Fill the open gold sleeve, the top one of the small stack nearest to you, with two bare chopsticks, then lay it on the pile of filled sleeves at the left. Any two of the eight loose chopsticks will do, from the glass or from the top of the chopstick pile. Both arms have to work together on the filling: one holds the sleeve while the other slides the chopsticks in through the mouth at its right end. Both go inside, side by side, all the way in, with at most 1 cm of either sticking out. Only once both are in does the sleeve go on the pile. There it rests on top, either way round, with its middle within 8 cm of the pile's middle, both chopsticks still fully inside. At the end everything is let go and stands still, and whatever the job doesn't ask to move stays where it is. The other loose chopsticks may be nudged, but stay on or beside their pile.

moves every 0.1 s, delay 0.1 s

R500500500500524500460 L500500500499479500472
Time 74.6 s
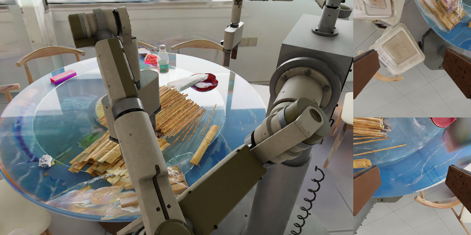C537 R567666586499600501550500587084 L480624383502600501551498586084

R501501500500548500460 L502502499498458499472
R501501500500551500461 L502502499498454498492
R502501500499551500474 L502502500498454498500
R501501499499552500491 L502502500498455499500
R501500500500552500500 L502502499498455499500
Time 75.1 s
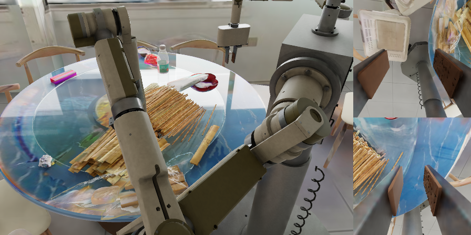C537 R566666585499600500599501516025 L480624383502600501472499596058

R501500500500551500500 L503501499498454499500
R502501500500551500500 L503501500498454498500
R502501500500528500500 L502502500499476498500
R501501500500504500500 L502502499
L502502499
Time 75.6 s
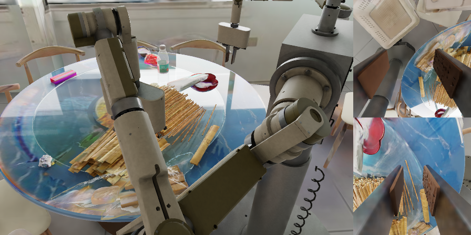C537 R566666585499600500582501443024 L480624383502600502417501556058

L502502500
L502502500
L502502499
L502501499
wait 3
R497505498498499500500
R490520495494495501500
R482540491489491502500
R479557488486490502500
R480569488486490503500
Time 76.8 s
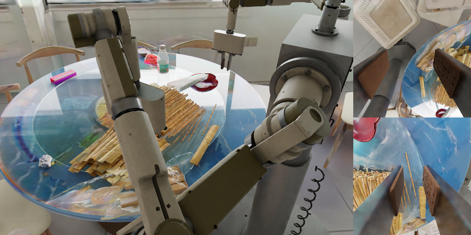C537 R560678583496599488587498451024 L480624383503600501418502557058

R483576490487491505500
R490578493489493506500
R498572495492494505500
R503558497495496503500
R504536498497498501500
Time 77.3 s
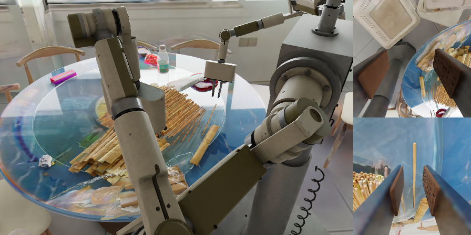C537 R552716580489594468594500466024 L480624382503600501418502557058

R503514499
R500502499
R500500500
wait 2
L498501503
L493503508499499501500
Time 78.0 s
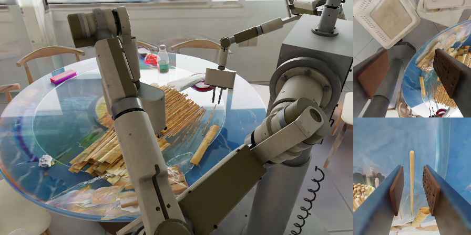C537 R553722579489593466594500467024 L480624383503600501418502557058

L487505516498497501500
L482508525497497501500
L478513534496497502500
L476519544496496503500
L476526552496496503500
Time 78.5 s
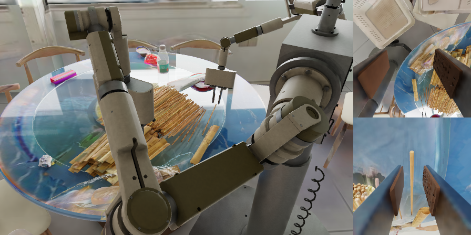C537 R553722579489593466594500467024 L471629396500600497415502552058

L479534560496497502500
L484542568497497502500
L490550575498497503500
L500557580498499502500
L513563584499500501500
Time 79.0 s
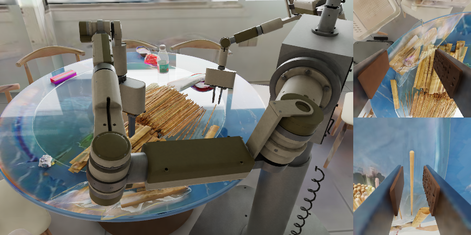C537 R553722579489593466594500467024 L461651432495600492411499545058

L525568586501500501500
L539571585502500500500
L551571583503500499500
L564568580504501498500
L574562574505501498500
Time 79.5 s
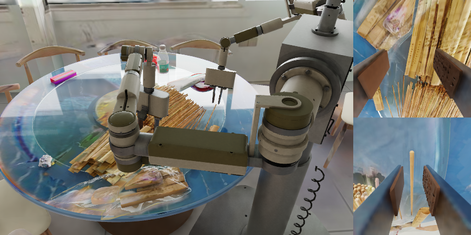C537 R553722579489593466594500467024 L478687478494600497410496543058

L581555567505501497500
L584547559505501495500
L583538552506500495500
L580529543505501496500
L572521535504501496500
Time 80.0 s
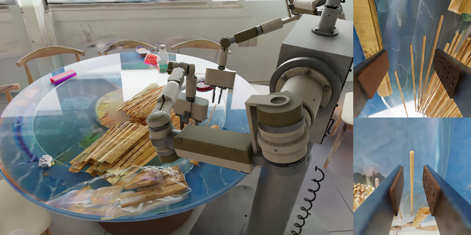C537 R553722579489593466594500467024 L520713511500600507410497542058

L559514527504500496500
L543508518503500497500
L526504510
L510501504
hold
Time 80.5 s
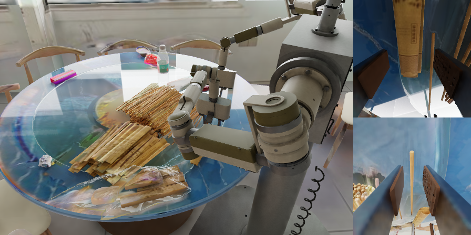C537 R553722579489593466594500467024 L543719522505599513410499543058

hold
hold
hold
R500501500 L500501500501500499492
R500502500 L501502499501500499492
R500503500 L500503499
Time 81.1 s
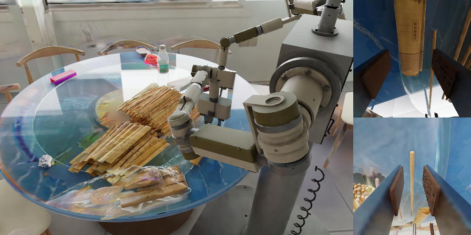C537 R553722579489593466594500467024 L543719522505599513410499543053

R499503500 L501503500
R499502500 L501502500
R500502501 L501502500
R500503501 L501502500
R500503500 L501502500
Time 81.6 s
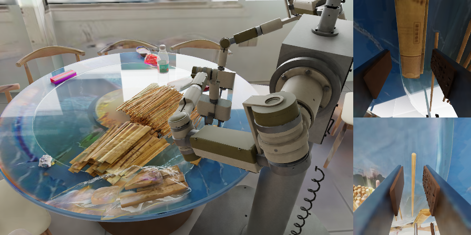C537 R553723580488593466594500467024 L544721522506599513410499543051

R500502500500501500500 L501503500
R500502500 L501503499
R500503500 L501502499
R500503500 L500502500
R500502501 L500502500
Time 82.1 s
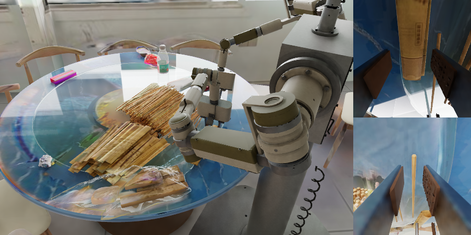C537 R553725580488593466594500466024 L544722521506599513410499543051

R500502501 L501502500
R500502500 L501502500
R500502500 L501503500
R500503500 L500503500
R500503500 L500502500
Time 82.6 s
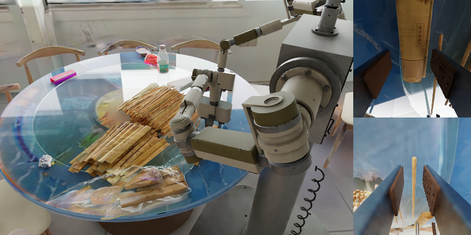C537 R553726580488593466594500466024 L544723521506599513409499542051

R500503500 L500502501
R500503500 L500503501
R500502500 L500503500
R500502500 L500502500
R500503500 L501502500
